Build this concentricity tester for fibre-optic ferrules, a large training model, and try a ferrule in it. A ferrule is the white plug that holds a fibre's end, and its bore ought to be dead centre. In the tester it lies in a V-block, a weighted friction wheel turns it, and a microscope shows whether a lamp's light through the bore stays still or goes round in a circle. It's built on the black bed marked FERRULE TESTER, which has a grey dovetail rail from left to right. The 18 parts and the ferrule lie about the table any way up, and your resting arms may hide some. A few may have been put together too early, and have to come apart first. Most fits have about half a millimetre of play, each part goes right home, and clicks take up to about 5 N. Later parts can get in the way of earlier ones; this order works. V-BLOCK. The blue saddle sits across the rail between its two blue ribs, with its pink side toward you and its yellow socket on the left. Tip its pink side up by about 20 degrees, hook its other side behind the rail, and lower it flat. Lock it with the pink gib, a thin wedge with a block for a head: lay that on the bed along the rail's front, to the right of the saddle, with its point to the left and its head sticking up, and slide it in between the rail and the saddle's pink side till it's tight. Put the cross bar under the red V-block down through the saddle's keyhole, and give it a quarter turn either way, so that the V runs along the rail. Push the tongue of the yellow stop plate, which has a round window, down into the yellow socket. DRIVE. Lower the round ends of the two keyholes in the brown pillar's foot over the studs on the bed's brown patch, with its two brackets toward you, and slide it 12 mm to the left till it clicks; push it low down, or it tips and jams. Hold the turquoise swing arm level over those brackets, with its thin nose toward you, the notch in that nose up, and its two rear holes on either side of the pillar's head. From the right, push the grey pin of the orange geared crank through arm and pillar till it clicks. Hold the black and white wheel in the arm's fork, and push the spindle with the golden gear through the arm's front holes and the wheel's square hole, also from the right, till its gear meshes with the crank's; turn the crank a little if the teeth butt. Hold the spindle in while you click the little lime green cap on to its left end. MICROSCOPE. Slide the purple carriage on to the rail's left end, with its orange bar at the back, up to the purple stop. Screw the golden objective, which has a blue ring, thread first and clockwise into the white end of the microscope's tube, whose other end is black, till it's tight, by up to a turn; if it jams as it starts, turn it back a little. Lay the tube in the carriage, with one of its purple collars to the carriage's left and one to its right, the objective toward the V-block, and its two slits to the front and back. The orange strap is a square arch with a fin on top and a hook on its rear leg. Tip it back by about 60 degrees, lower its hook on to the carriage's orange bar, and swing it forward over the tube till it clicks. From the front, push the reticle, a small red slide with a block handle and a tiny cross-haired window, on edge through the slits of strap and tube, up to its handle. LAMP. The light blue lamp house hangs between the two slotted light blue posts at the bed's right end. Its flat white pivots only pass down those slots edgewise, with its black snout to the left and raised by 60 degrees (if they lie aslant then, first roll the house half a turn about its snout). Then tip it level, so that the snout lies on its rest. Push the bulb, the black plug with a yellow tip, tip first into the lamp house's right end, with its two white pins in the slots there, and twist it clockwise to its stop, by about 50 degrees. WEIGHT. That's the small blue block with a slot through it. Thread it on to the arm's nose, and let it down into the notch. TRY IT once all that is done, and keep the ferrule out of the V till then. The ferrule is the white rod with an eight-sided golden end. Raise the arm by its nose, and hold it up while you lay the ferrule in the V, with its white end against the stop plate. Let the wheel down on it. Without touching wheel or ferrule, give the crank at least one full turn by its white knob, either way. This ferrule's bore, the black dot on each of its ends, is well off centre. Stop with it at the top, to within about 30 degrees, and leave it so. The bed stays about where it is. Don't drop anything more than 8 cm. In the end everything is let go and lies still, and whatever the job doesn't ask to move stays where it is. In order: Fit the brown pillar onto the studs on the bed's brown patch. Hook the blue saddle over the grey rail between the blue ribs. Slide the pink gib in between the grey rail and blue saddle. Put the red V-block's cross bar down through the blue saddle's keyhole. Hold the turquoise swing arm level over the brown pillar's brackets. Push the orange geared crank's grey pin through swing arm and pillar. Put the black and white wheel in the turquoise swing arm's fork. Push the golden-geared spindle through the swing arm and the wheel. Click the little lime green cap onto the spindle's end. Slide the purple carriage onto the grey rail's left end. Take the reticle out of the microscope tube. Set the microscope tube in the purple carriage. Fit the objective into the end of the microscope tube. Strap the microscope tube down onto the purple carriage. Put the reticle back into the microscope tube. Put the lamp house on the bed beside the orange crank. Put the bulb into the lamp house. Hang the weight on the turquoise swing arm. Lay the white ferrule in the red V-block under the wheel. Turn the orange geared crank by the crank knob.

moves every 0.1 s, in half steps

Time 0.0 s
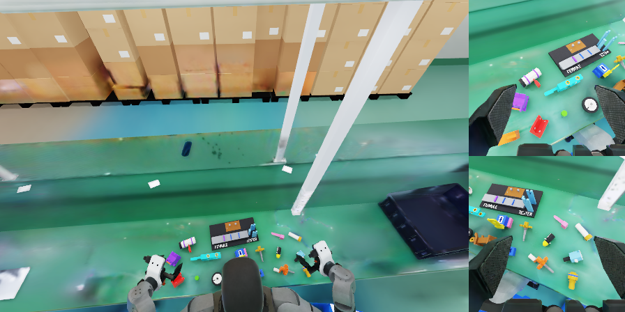C549 R573716308461562568589508544083e588708245 L440715298529559575594495467083e433712235

L508518523503514495460
L517536545504528488460
L513534543505526491460
L523540537501530494470
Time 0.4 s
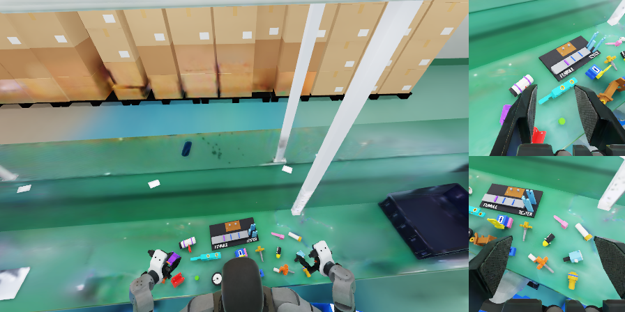C549 R573716308461562568589508544083e588708245 L442719303543555572589490455032e433714237

L539544537502536496482
L532534529504530497494
L544532524503532499500
L555532520504538497500
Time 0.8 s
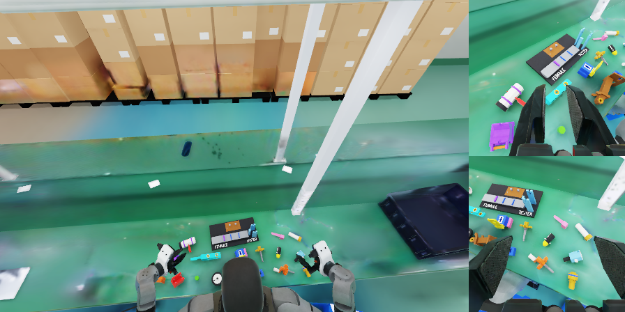C549 R573716308461562568589508544083e588708245 L449726308557553563579488440020e432716240

L573534521504546497500
L576534516504548497500
L579532509504548497500
L580530502504548497500
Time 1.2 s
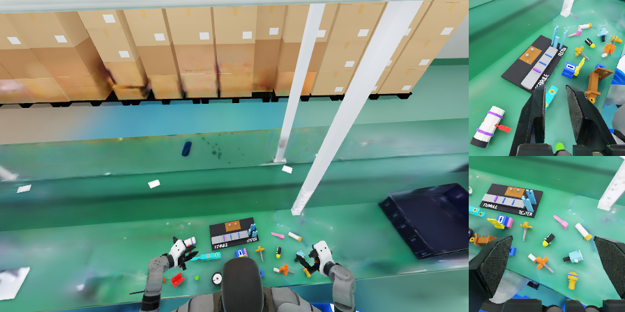C549 R573716308461562568589508544083e588708245 L461731312573549547559487421020e430717246

L582528496503550499500
L582526492503550499500
L580526486504550500500
L577528483503548499500
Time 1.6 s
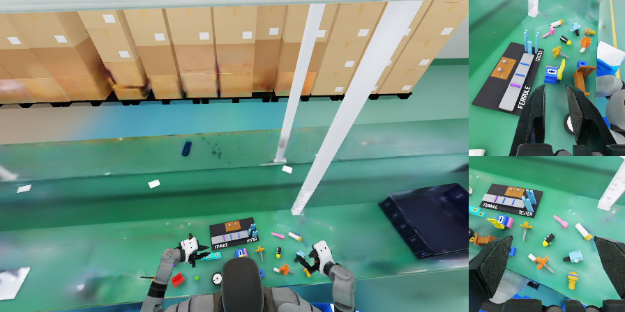C549 R573716308461562568589508544083e588708245 L475735311585547526535489407020e429718255

L575528479504548502500
L574530476503548504500
L572532473503548504500
L571534470503550504500
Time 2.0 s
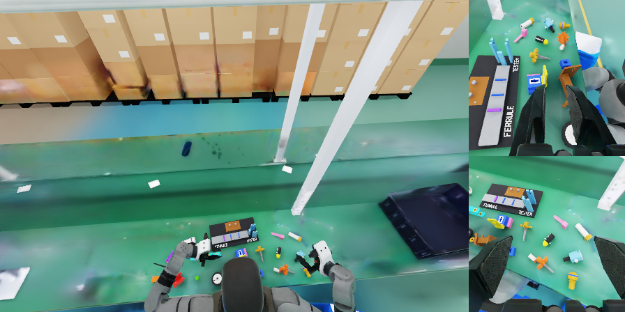C549 R573716308461562568589508544083e588708245 L488739308588547503508491401020e431722264

L567534468506550506500
L564534469507548508500
L560534469510548510500
L557534469510548510500
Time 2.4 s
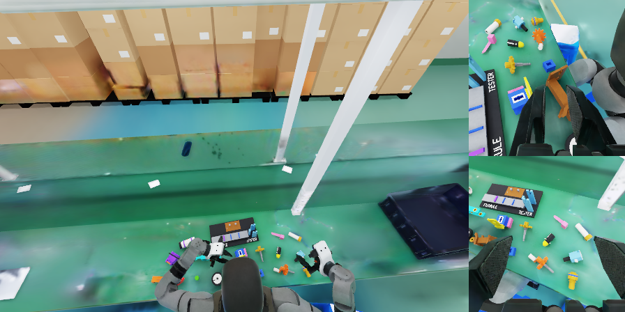C549 R573716308461562568589508544083e588708245 L499745303584550480480495402020e436727274

L553534469515546510500
L550532470517546511500e529502552
L545530472518546512500e529496552
L544530474521544511500
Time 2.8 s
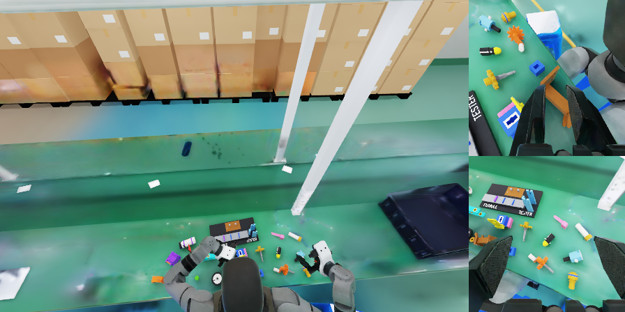C549 R573716308461562568589508544083e588708245 L508751298573557463455500411020e442728283

L540530476521542511500
L535528480524542511500
L529526484526542512500
L526526485527542512500e534480546
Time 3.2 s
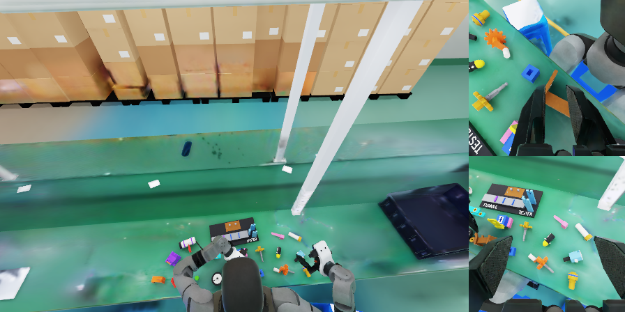C549 R573716308461562568589508544083e588708245 L514756295559566455435506424020e449729290

L523524487529542513500e534472546
L520524488529542513500
L519522490526538512500
L515518497528536511500
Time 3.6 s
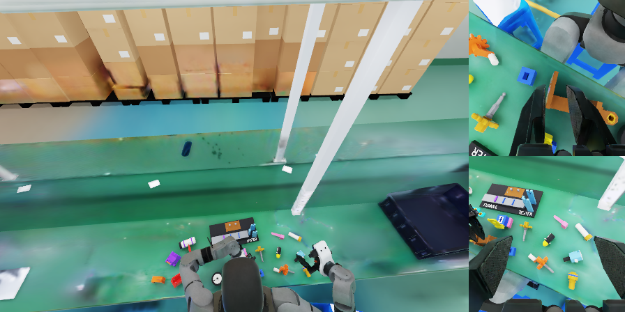C549 R573716308461562568589508544083e588708245 L518761293543577454419511442020e455726296

L511514501525532509500
L508510502523528508500e524470527
L505510503520522506500e519468524
L506510501516518504500
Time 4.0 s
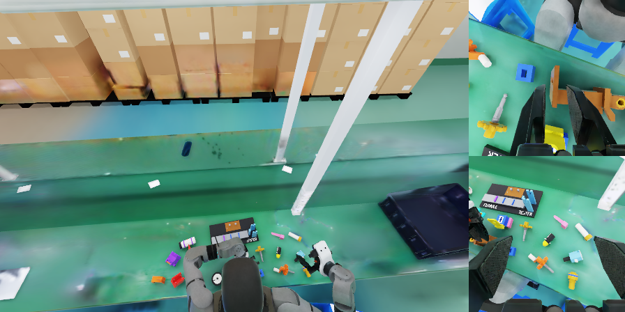C549 R573716308461562568589508544083e588708245 L518764294532585458411511456020e459722300

L506510497506512501500
L506506501505508498500
L504504505506506497500
L505504503506504497500
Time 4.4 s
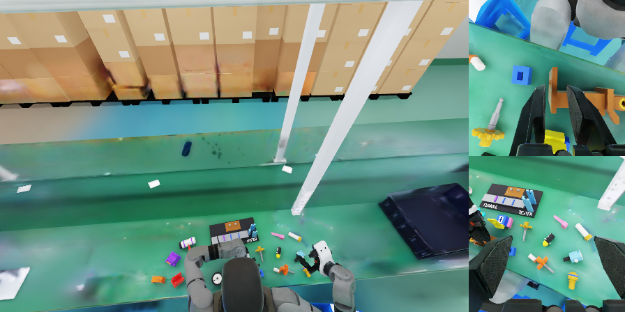C549 R573716308461562568589508544083e588708245 L518767293530586458410511458020e460723300

L505504503504504497500e503488506
L505502503e505486507
L506498501
L507494499
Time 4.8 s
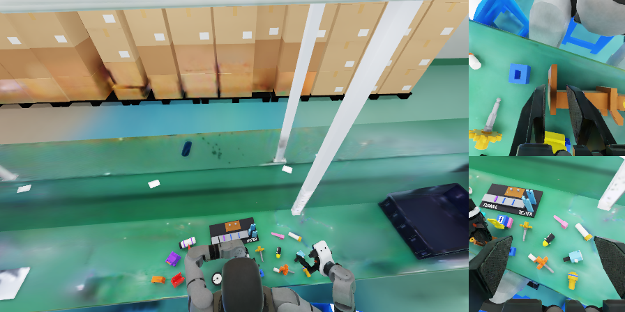C549 R573716308461562568589508544083e588708245 L518769293529586459410511459020e460722301

L506490501
L507488499503504495500
L509488500503504495500
L507488499
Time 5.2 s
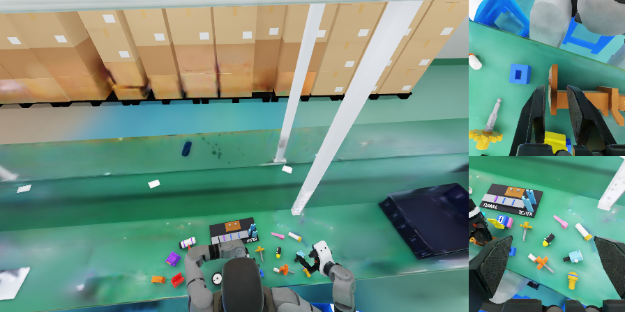C549 R573716308461562568589508544083e588708245 L518769293529586459409511459020e460722301

L506490501
L504492500
L504494502
L502496501
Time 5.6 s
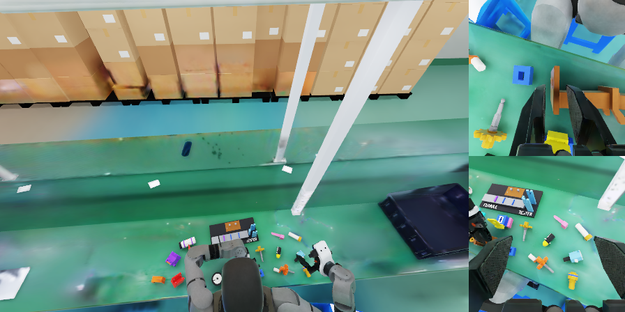C549 R573716308461562568589508544083e588708245 L519768293530586459409513460020e460721301

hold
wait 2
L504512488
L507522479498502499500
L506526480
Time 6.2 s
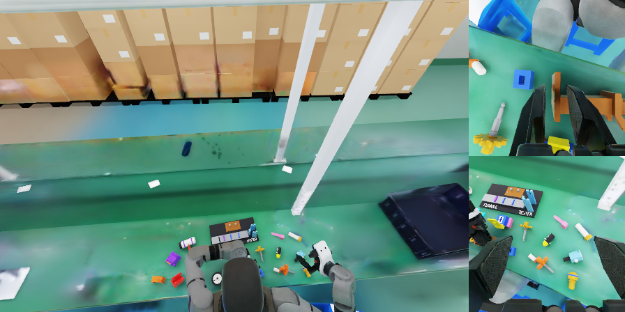C549 R573716308461562568589508544083e588708245 L520769291531585458409514460020e461722301

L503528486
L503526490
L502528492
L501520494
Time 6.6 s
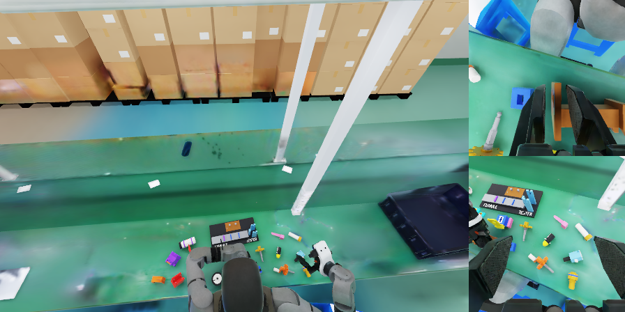C549 R573716308461562568589508544083e588708245 L521772289531585458409514461020e462724300

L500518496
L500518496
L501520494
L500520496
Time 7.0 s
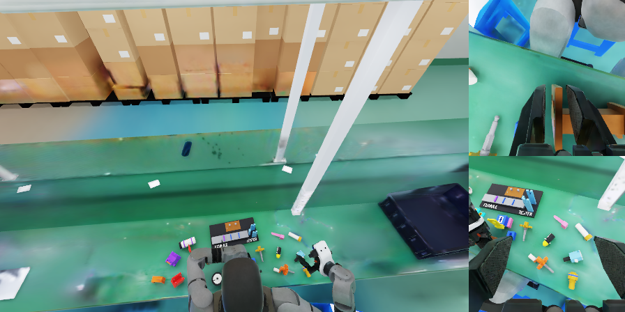C549 R573716308461562568589508544083e588708245 L521774289531585458409514461020e462725300

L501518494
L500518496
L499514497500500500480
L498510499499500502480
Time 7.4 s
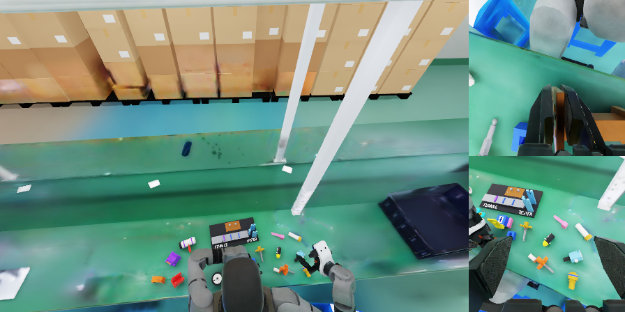C549 R573716308461562568589508544083e588708245 L522775288531585458409514461007e463726300

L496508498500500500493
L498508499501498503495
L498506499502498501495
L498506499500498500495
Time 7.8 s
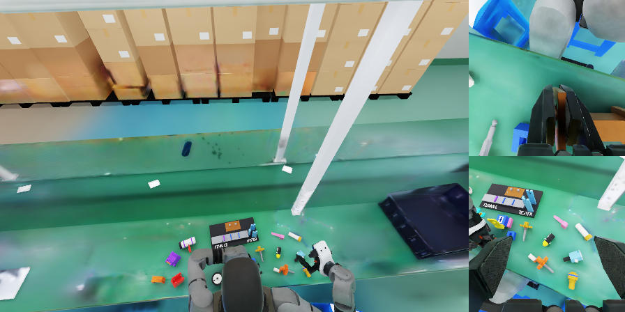C549 R573716308461562568589508544083e588708245 L522775288531585458409514461006e463726299

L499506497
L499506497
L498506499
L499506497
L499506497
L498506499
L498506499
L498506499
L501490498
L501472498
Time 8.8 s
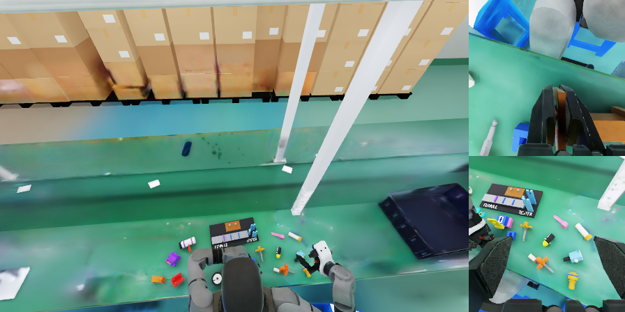C549 R573716308461562568589508544083e587708245 L522775288532585458409514461006e463726300

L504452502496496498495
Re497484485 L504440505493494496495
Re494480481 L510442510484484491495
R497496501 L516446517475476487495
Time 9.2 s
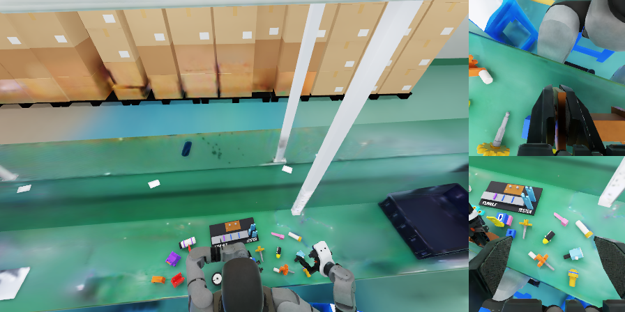C549 R573716307461563567589509544083e587706243 L523766289537582456412515455006e461724300

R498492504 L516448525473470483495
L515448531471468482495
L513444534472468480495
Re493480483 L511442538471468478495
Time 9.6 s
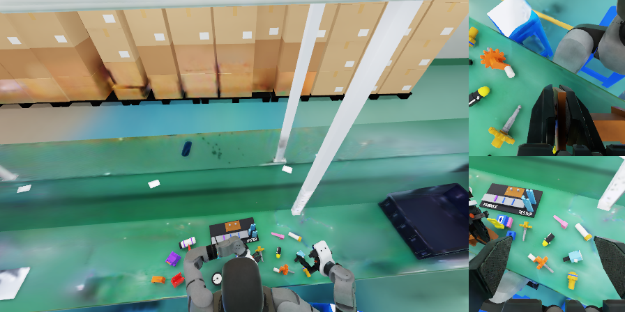C549 R573716308461562568589508544083e587706243 L526758294553570452424515437006e458724299

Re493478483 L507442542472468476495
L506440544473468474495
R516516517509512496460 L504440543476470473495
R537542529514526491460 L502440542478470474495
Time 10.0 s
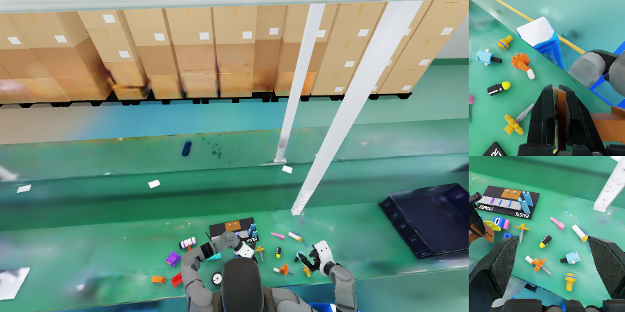C549 R575717309464560572591506541061e586706241 L527750301571554454439513422006e455725297

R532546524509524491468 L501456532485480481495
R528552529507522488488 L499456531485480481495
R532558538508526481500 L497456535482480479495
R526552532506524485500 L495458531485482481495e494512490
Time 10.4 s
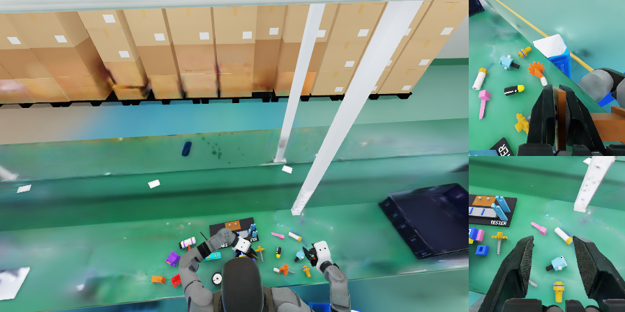C549 R580725315479556580596498526039e584715241 L527743306582541460451512413006e453726296

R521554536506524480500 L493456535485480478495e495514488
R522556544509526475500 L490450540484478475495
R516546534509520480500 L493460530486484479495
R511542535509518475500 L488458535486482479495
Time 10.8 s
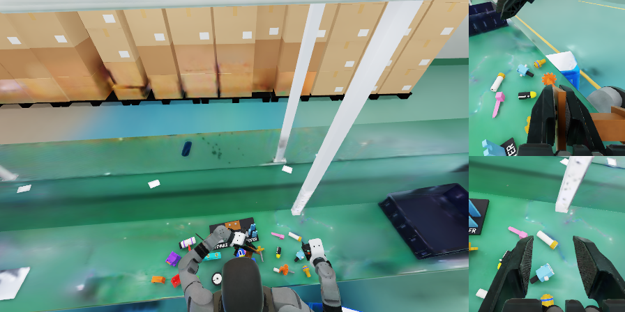C549 R584733322497552585598485512039e583722244 L526737312590528467463509408006e453728294

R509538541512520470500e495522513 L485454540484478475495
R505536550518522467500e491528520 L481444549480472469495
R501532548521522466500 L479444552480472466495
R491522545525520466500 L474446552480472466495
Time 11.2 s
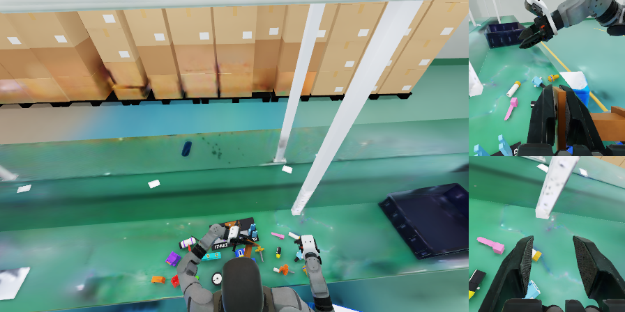C549 R585738331518541589594467496039e581728248 L523730320597510479479503402006e451730292

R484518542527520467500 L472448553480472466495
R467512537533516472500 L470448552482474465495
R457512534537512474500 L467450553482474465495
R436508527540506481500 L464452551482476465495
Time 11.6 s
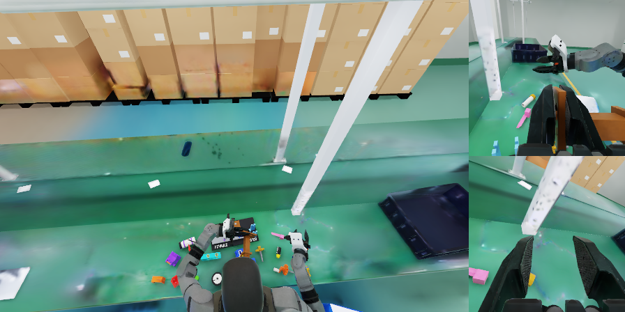C549 R581740339533519592586454479039e576735253 L518723329599490496495493400006e451732290

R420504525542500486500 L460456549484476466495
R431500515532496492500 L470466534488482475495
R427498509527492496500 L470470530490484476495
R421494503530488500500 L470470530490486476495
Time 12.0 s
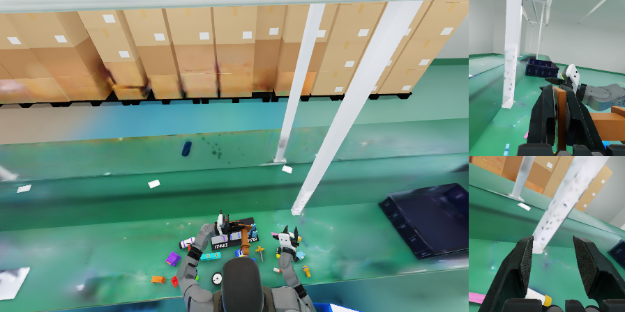C549 R570741343533500595584454471039e571741256 L513719335597477510506484401006e451733288

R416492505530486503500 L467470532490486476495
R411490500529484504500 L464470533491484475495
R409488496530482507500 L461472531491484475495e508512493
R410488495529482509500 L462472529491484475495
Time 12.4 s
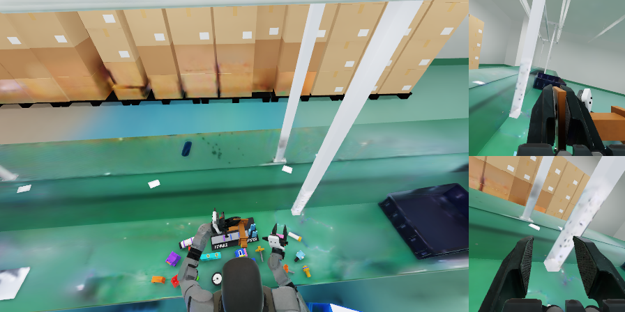C549 R556739345525484595587461470039e565744259 L507716341591465522514476404006e452735287

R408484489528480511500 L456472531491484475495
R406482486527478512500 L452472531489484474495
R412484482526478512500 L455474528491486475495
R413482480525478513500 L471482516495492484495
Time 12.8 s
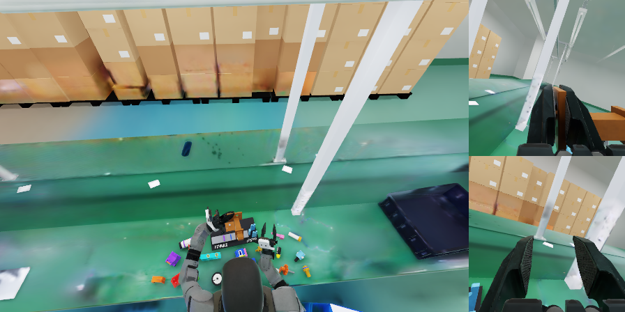C549 R542737344516471594591468475039e561747262 L500712347583455533520468407006e453736286

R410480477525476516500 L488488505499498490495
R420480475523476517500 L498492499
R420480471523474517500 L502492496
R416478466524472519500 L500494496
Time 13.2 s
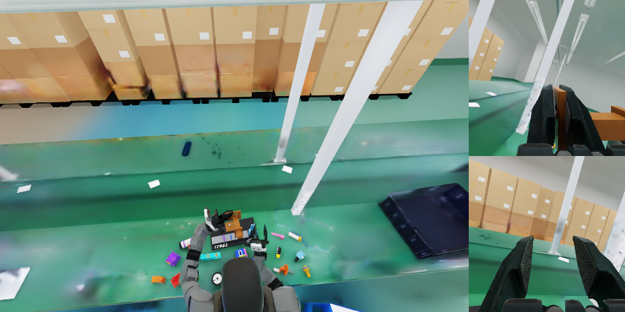C549 R530734342507459591596477482039e557748265 L499712348581453535520466408006e453736286

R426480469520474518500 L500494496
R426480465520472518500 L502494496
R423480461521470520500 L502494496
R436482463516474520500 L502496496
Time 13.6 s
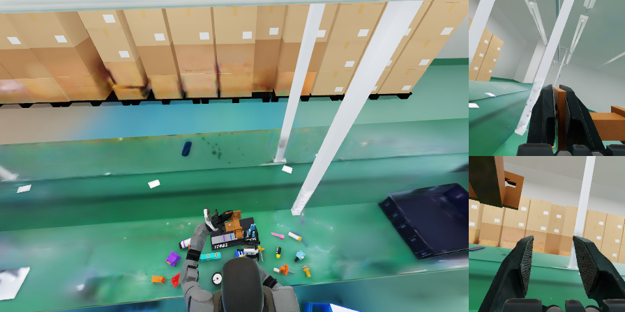C549 R518731339497449586599485494039e553749268 L498712347581453535520466408006e453736286

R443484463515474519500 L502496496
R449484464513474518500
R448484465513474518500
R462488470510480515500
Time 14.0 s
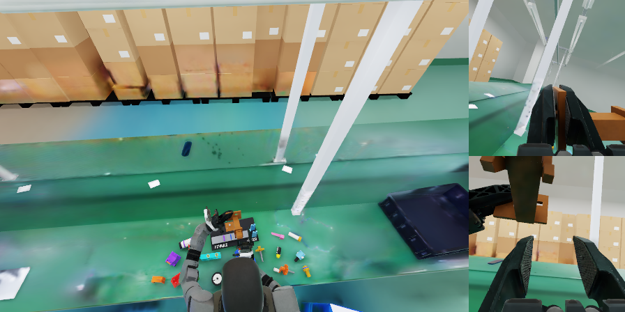C549 R510729335491442581599491505039e550749271 L499711347581452534519467408006e453736286

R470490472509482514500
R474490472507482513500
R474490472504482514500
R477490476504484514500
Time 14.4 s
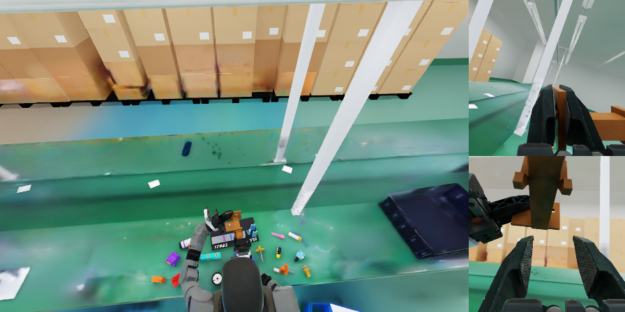C549 R506728333486439578599494513039e549749272 L499711347581452534519467408006e453736286

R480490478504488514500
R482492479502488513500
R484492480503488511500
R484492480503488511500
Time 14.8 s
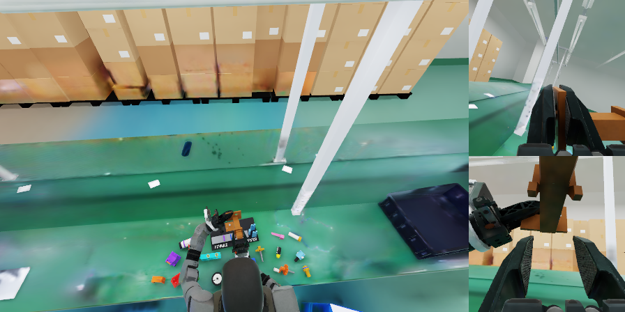C549 R504727331484436576598496517039e547749273 L499711347581452534519467408006e453736286

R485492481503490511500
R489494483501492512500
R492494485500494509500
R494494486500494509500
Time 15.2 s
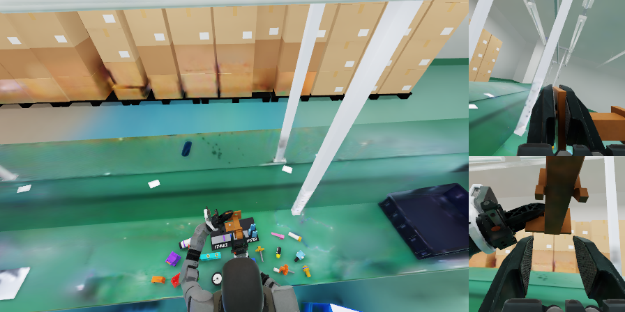C549 R503727331484435575598497519039e547749274 L499711347581452534519467408006e453736286

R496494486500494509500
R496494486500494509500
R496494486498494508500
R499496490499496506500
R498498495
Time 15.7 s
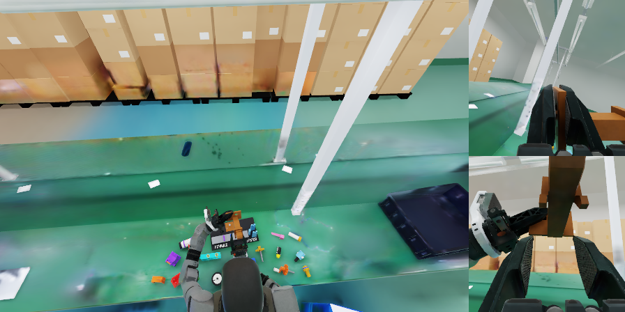C549 R502726329484435574598499521039e547749273 L499711347581452534519467408006e453736286

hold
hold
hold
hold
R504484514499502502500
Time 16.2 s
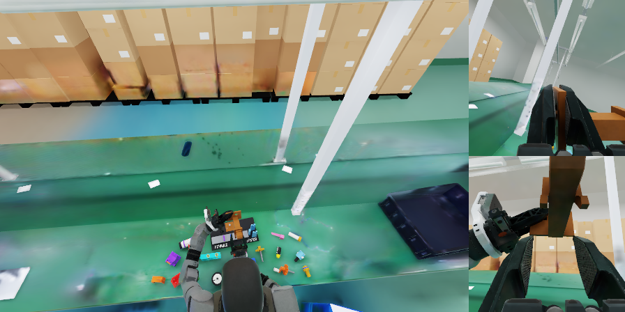C549 R502726329484435574598500521039e547749273 L499711347581452534519467408006e453736286

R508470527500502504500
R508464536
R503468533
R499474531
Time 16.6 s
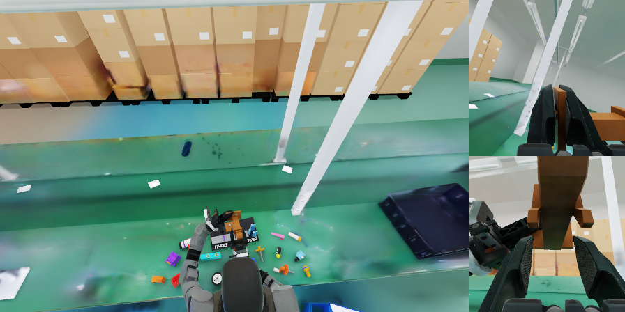C549 R502721334486434574598502520039e546748276 L499711347581452534519467408006e453736286

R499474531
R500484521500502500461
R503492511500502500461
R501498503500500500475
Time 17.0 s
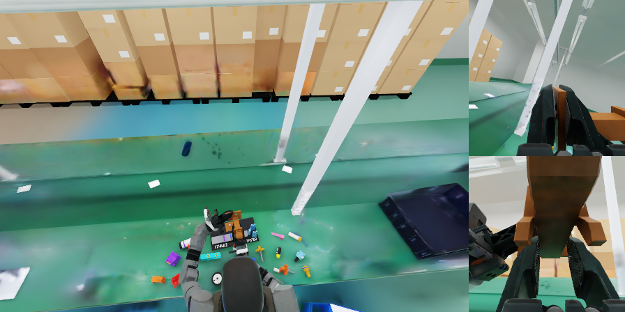C549 R502719337487434574598502520024e545748278 L499711347581452534519467408006e453736286

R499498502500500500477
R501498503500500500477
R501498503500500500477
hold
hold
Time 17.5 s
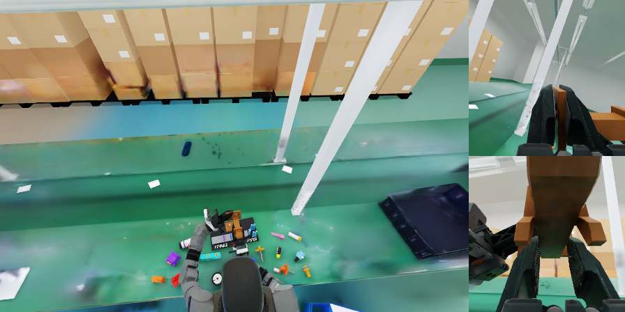C549 R502718337486434574598502520024e545748278 L499711347581452534519467408006e453736286

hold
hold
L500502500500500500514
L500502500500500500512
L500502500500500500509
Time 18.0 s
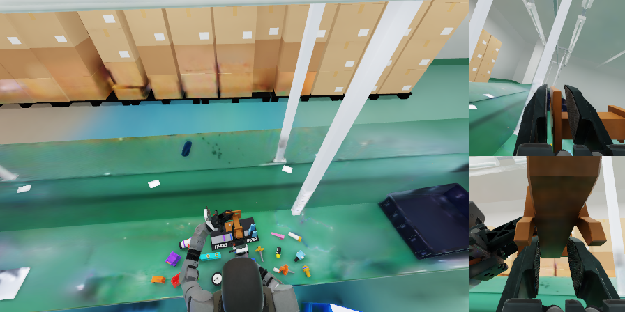C549 R503719337487435575598502519024e545748278 L499711347581452533519467407017e453736286

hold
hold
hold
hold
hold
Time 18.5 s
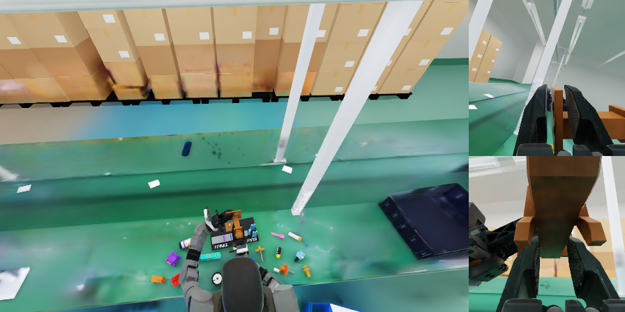C549 R503718337487434574598502520024e545748278 L499711347581452534519467407017e453736286

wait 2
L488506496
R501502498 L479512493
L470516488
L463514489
